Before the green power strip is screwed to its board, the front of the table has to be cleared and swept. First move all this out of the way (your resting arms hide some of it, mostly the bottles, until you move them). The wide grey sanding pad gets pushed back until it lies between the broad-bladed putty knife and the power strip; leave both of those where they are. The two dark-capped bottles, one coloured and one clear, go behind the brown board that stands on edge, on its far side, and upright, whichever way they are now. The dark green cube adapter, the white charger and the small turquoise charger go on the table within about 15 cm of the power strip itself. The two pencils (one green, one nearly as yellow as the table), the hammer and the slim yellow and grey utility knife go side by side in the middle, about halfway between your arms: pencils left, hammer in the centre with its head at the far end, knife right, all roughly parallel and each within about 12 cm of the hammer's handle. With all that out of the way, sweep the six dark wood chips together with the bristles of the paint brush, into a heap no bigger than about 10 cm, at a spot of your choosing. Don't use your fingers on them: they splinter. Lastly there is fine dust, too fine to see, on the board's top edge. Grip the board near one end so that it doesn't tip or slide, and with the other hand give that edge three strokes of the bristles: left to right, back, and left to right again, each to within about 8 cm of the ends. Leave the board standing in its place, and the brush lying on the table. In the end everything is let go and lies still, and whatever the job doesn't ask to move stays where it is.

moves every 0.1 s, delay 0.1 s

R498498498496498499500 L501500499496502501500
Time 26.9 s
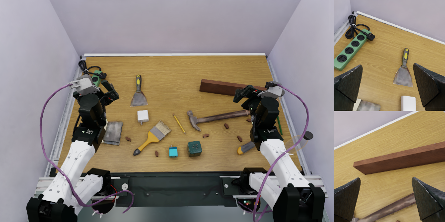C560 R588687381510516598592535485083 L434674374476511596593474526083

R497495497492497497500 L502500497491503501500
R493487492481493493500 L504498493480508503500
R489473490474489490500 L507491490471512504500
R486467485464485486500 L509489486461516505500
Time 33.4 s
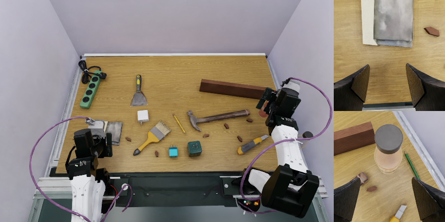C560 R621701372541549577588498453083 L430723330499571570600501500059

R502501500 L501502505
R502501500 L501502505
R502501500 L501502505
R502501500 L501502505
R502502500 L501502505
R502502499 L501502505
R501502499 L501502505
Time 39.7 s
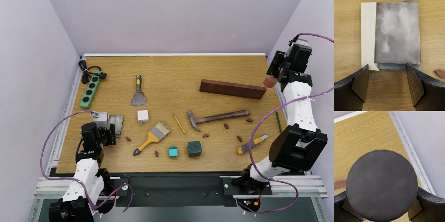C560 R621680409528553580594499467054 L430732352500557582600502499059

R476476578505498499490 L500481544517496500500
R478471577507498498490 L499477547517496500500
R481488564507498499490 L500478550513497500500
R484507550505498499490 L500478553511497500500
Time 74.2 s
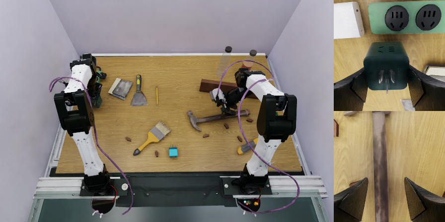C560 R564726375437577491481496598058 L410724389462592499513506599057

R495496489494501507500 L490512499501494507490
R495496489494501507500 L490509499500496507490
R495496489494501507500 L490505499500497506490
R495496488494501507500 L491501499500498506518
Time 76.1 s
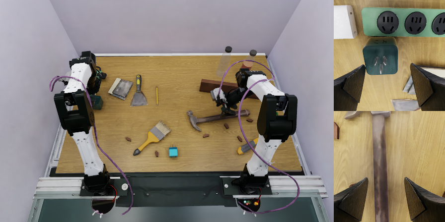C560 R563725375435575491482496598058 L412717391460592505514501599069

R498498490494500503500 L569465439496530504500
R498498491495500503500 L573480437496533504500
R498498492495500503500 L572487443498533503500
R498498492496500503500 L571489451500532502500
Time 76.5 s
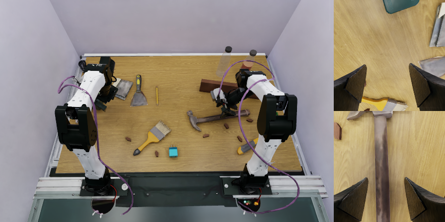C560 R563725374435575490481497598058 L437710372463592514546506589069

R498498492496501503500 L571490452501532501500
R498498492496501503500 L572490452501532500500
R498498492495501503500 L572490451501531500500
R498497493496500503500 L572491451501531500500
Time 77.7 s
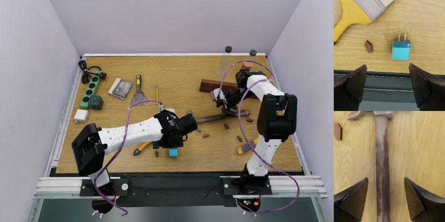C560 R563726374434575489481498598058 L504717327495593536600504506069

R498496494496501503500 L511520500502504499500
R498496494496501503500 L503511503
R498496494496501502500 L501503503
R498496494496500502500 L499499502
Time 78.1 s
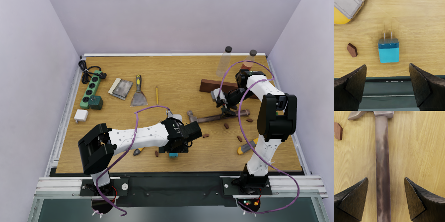C560 R563726374434575489481498598058 L508722327498593536600501503069

R498496494496500502500 L497498502502501502500
R498496494496500503500 L496499501502501503500
R498496494496501502500 L495499501501501503500
R498496494497501502500 L494499501501500503500
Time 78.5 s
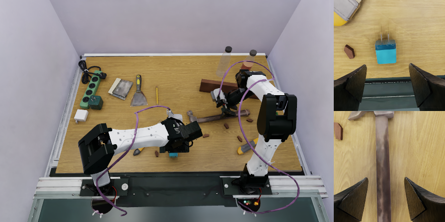C560 R563726374434575489481498598058 L508722327499593537600500503069

R498496494497501502500 L494499502501500503500
R498496495497500502500 L494499501501500504500
R498496495497500502500 L494498501501500504500
R498496495497500502500 L494498501501500503500
R498496494497501502500 L494498501501500503500
R498496495497501502500 L494498500501500503500
R498496495497501502500 L494498500501500503500
R498496495497500502500 L494498501501500503500
R498496495497500502500 L494498501501500503500
R498496495497500502500 L494498501501500503500
R498496496497501502500 L494498501501500503500
R498496496498501502500 L494498501501500503500
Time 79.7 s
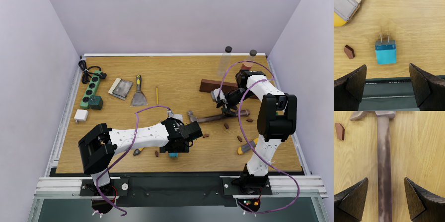C560 R563726373434574488481499598058 L508722327499593537600500502069

R498497498 L494498500501500503500
R499497498 L495498500501500503500
R499497498 L495498501501500503500
R499497498 L495498501501500503500
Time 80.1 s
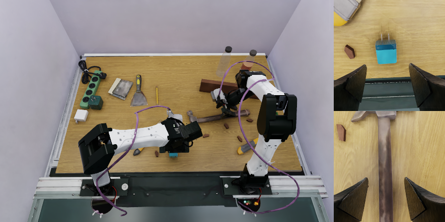C560 R563726373434574488482499598058 L508722327499593537600500502069

R499497498 L495498501501500503500
R499497498 L496498501502500503500
R499497498 L496498501
R499497498 L496498502
R500498499 L496498503
R500498499 L496498503
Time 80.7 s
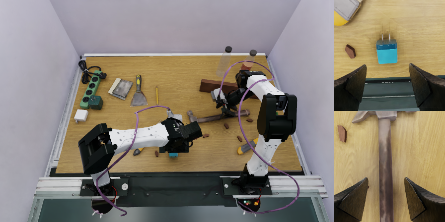C560 R563725372433573488482500598058 L508722327498593536600501502069

L496498503
L496498503
L496498503
L496498503
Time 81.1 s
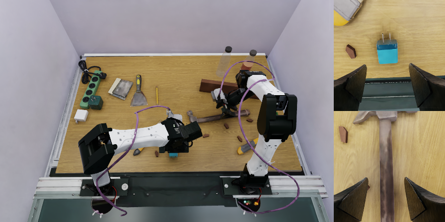C560 R563725372433573487482500598058 L507722327497593537600502502069

L498498502
L500498502
L501498501
L502498501
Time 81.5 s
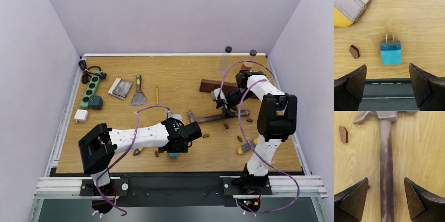C560 R563725372433573487482500598058 L506722327496593538600503503069

L502498501
R500503500 L503502501
R501508500 L503506500500498499500
R501517500 L504515499500497499500
R502526500 L505523498500496498500
R501532501 L506528497501496498500
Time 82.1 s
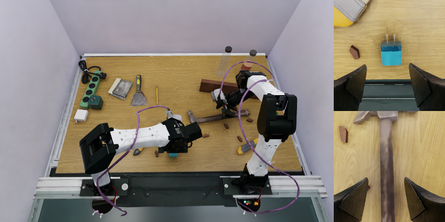C560 R563727371433573487482501598058 L506725327494593537600505503069

R501533503 L506529497501497498500
R501531504 L508522499501497496500
R501527504 L508516501502498496500
R500523503 L508510502502498495500
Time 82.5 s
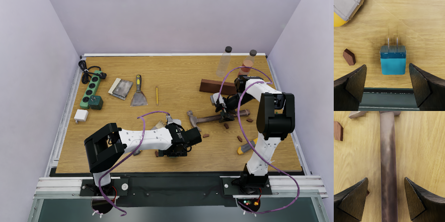C560 R563734371433573487482501598058 L506732326493593536600506505069

R500522503 L507508502501498496500
R500522502 L506506501501498497500
R500522501 L504505501501498498500
R500519501 L504504501
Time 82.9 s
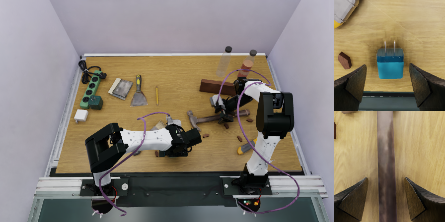C560 R563737372432573488483500598058 L507733326494593537600505505069

R500518500 L503503501
R501518499499499499460 L504503501501499497460
R501518499499499499460 L504502501501499497460
R502518499499499499460 L503502500501499498460
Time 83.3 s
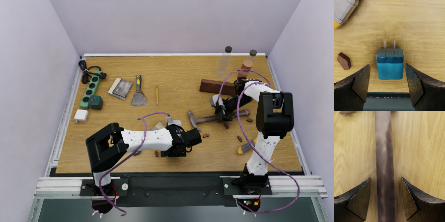C560 R562737372431572489483499599027 L507733326494593537600504505040

R502518498499499498473 L502502500501499498462
R502518498499499498473 L502502500501499498462
R502518498499499498473 L502502500501499498462
R502511498 L502502500
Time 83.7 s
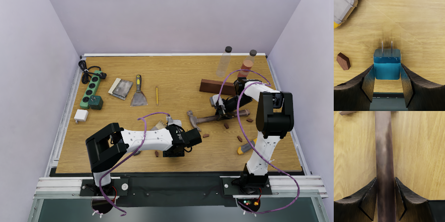C560 R562737372431572489483499599027 L507733326494593537600504505040

R502505498 L502502500
R502505498 L502502500
R502505498 L502502500
R502505498 L502502500
R502505498 L502502500
R502505498 L502502500
R502505498 L502502500
R502505499 L502502500
R502505499 L502502500
R502505499 L502502500
R502505498 L502502500
R502505498 L502502500
R503505499 L502502500
R503505499 L502502500
R503505499 L502502500
R502505498 L502502500
R502505498 L502502500
R502505499 L502502500
R502505498 L502502500
R503505499 L502502500
R503505499 L502502500
R502505499 L502502500
R502505499 L502502500
R502505499 L502502500
R503505499 L502502500
R503505499 L502502500
R500492500500499500490 L502494500
R498479501501499501490 L501485500
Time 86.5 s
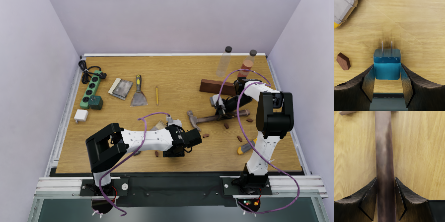C560 R562737372431572489483499599027 L507733326494592538600504505040

R494455504502504503490 L492469506
R489432507503509505490 L482453512500500498490
R476418520507518507490 L462448522500502497490
R464407532513525509490 L445450531500503496490
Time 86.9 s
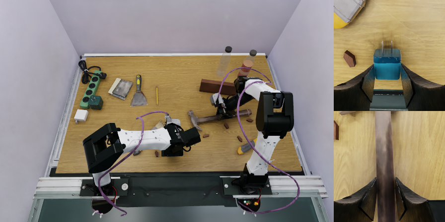C560 R563731373433573489488504599027 L503727328493592538600505506040

R451413544515531510490 L431466536500505497490
R442423553516535511490 L424484533499508499490
R438434563516541513490 L425495532498512500490
R439439572517546514490 L431496535499514498490
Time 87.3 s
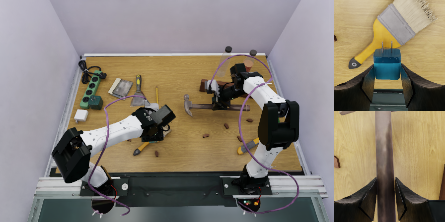C560 R551717381434574512516499599027 L477719341493592538599504510040

R436440580518552517490 L434493540501516496490
R433436586520556519490 L436492542503517495490
R430434590521560521490 L436492544504518495490
R429433594521563523490 L436493545505519495490
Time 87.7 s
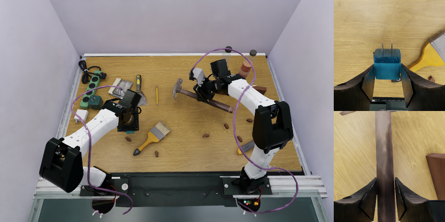C560 R534716394448576540558497581027 L452719352494593536600503507040

R432434594522565523490 L435493547506519495490
R437434590523566523490 L435492551507519496490
R447442580523562523490 L438493555508519496490
R458454569522558521490 L440494556510519496490
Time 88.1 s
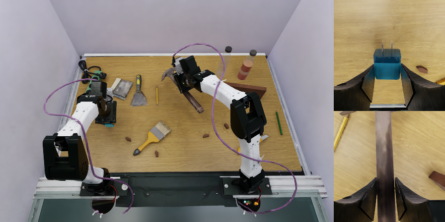C560 R514718413475573564592496540027 L427721362497594534600502502040

R475467552521547518490 L454504548510518497490
R486476541520537515490 L466511539510515497490
R494475532520525513490 L486515528509513497490
R494466530521517513490 L497515523509510496490
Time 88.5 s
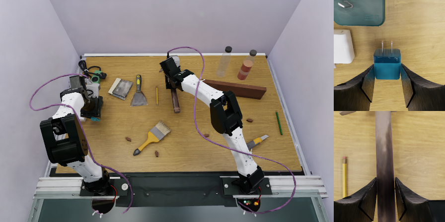C560 R510730419498573569600496507027 L412728370501594534600502493040

R489456532523511513490 L504513519509508496490
R487455532524509513490 L505514514508506496490
R486456533524507513490 L504511511507504496490
R485460532523507513490 L504506512507503496490
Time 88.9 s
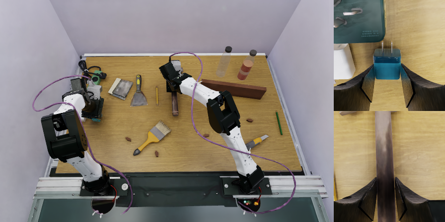C560 R511734419501572569600497502027 L412733371502593536599502489040

R485459531522506512490 L503501513507503496518
R485456531522506512490 L503499513506503496518
R487462527520505510490 L504499511505503496517
R489471523516505508490 L504499509505503496500
